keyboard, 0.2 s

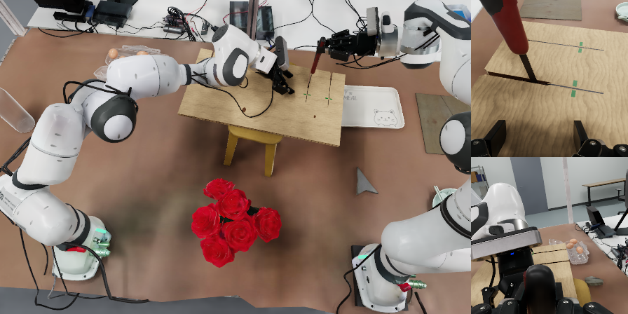R 299 791 802, -95 27 17, 21 13 97, 31. L 221 939 765, 74 68 0, 0 0 -100, 71. Camera 1196, 2 90 44, 100 -2 0

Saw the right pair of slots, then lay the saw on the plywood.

R> a2 r1 s9 x31 L> x1
